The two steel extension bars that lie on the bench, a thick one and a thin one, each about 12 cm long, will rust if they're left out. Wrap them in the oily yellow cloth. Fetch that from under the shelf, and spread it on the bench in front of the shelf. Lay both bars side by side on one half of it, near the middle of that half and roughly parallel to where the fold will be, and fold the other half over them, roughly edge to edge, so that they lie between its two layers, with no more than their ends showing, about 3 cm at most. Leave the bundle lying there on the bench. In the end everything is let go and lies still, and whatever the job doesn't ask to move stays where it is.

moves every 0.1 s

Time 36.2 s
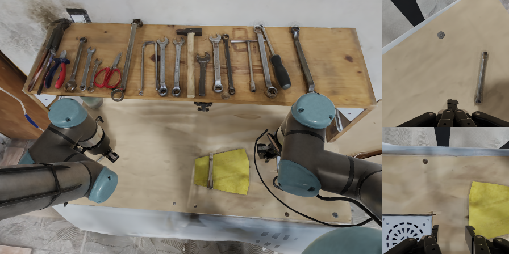C563 R561690313500600501400500508042 L426705325500600500423500564000

L474507507500505500538
L456513512500508500538
L442517515500511500538
L441522515500511500530
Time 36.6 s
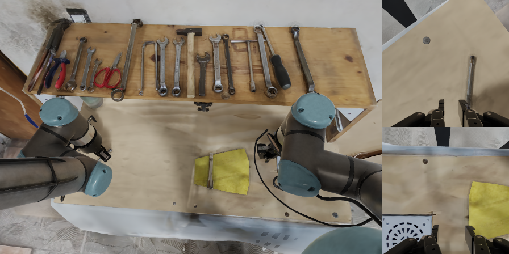C563 R561690313500600501400500508042 L418707328500600500427500568031

L445524514500510500514
L458527511500508500500
L470528508500506500500
L481530504500504500500
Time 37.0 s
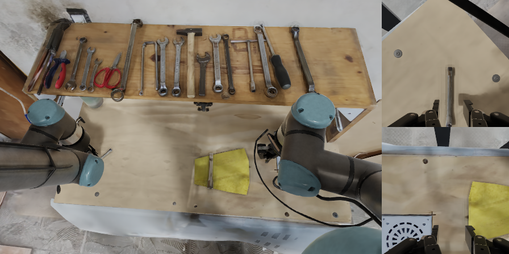C563 R561690313500600501400500508042 L407713331500600500432500573038

L489531502
L494531501
L497530500
L499523500
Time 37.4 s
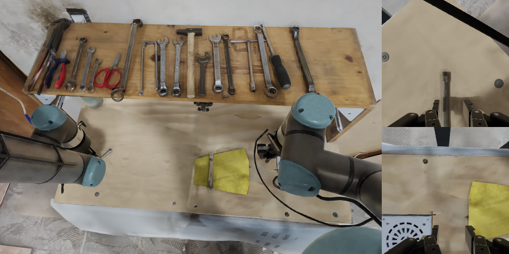C563 R561690313500600501400500508042 L405721331500600500433500574038

L499515500
L500509500
L500504500
hold
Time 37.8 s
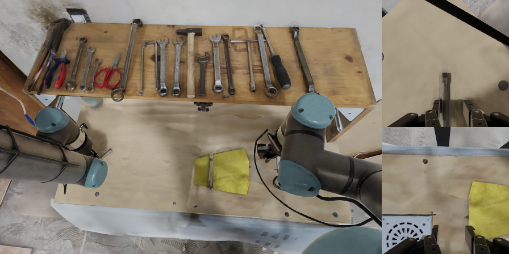C563 R561690313500600501400500508042 L405724331500600500433500574038

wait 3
L505500498
L510501495
L510501495
L508501496
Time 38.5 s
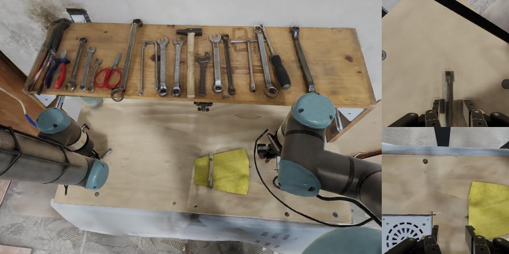C563 R561690313500600501400500508042 L406724330500600500433500574038

L505501497
L503500498
L502500499
hold
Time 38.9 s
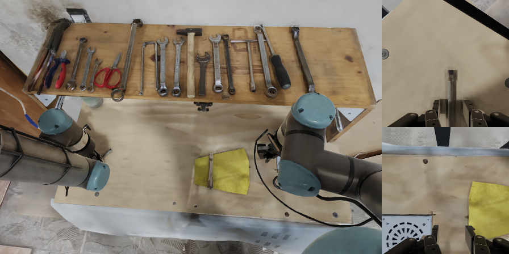C563 R561690313500600501400500508042 L407724330500600500433500574038

L501500499500500501462
L500500500500500501462
L500500500500500500462
hold
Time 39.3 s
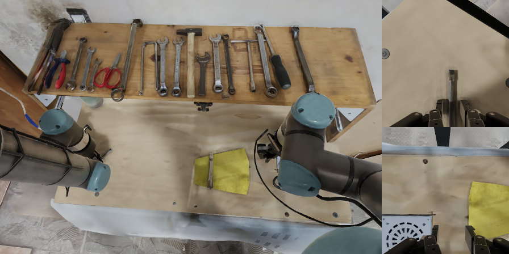C563 R561690313500600501400500508042 L407724330499600500433500574021

L500500500500500500470
L500500500500500500486
L500500500500500500492
L500500500500500500492
L500500500500500500492
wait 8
L500485500
L500471500
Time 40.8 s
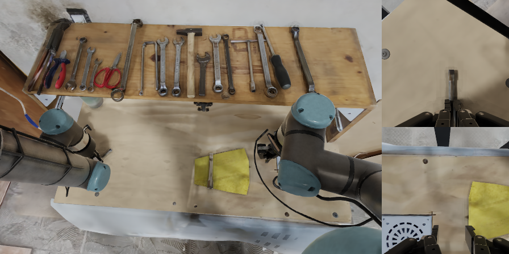C563 R561690313500600501400500508042 L407723330499600500433500574007

L503454499500499500492
L507441498
L522445494500495500492
L535452490500492500492
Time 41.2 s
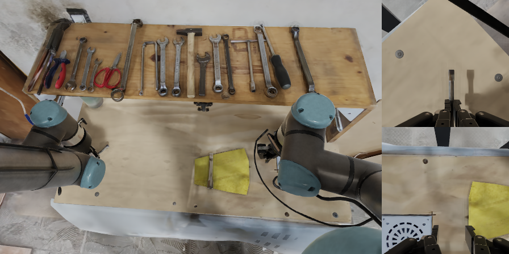C563 R561690313500600501400500508042 L409712329499600500432500573007

L557466484500487500492
L574479479500483500492
L589488476500480500492
L597493475500478500492
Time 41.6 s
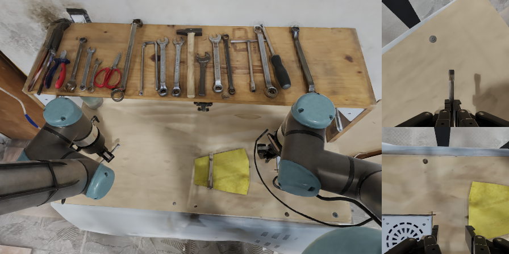C563 R561690313500600501400500508042 L425705325499600500423500564007

L603496477500477500492
L605497479501476500492
L607498483501476500492
L608499485501476500492
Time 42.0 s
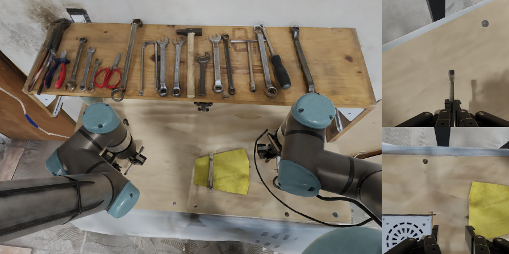C563 R561690313500600501400500508042 L450704320500600500412500548007

L608500487500476500492
L609500489500476500492
L609499490500476500492
L608499490500476500492
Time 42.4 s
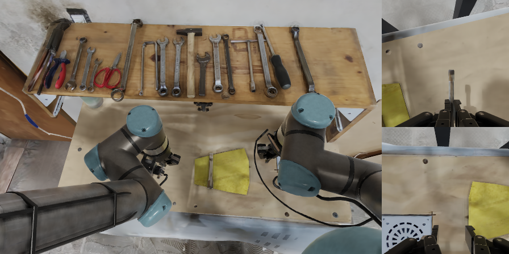C563 R561690313500600501400500508042 L476704318500600500404500529007

L600501491500478500492
L591504491500480500492
L572515493500484500492
L555526495500488500492
